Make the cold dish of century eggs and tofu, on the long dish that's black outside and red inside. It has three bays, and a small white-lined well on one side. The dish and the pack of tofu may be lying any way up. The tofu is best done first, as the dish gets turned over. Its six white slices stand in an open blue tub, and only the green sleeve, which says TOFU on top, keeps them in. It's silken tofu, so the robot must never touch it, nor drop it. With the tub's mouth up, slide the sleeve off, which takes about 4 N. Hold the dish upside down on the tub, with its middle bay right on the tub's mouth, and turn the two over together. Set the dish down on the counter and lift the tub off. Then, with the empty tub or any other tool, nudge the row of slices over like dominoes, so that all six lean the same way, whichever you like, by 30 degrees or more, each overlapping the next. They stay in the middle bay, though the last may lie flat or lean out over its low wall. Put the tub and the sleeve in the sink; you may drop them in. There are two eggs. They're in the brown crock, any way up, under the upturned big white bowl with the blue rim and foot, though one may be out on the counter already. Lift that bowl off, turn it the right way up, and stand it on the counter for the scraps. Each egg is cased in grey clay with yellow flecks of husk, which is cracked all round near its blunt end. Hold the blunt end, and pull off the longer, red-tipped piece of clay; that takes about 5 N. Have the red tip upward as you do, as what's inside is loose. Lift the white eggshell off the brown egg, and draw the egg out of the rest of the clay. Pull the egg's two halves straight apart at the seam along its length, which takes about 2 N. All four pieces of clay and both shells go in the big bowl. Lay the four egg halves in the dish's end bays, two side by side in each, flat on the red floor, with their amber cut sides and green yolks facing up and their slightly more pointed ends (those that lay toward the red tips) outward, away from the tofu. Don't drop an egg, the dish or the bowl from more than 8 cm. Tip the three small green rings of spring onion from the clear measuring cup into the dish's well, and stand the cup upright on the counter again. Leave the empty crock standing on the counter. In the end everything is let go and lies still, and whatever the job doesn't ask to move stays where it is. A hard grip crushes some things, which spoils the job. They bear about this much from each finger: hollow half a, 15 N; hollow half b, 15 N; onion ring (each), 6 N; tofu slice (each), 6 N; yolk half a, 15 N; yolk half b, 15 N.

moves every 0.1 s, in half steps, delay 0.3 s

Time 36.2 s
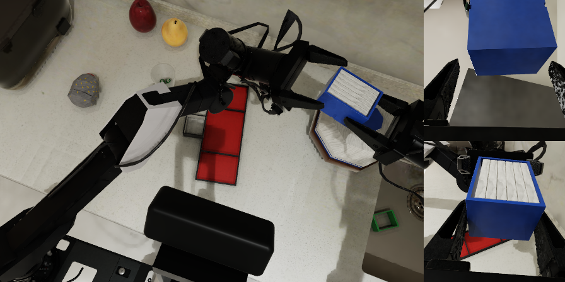C574 R555610299419502558558507581058 L547604304578460452555506584085

hold
L495502504
L490504508
R501502502 L474514517
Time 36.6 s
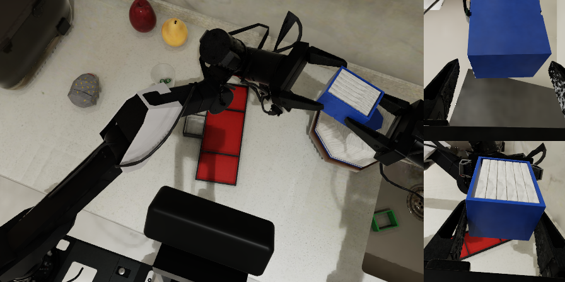C574 R555609298419502558558507581058 L547605304578460452555506583085

R501504502 L461522528
R505520509499498496490 L460528539494498506500
R509536516496498493490 L467528540487500513500
R519556525493496492490 L480526534480502517500
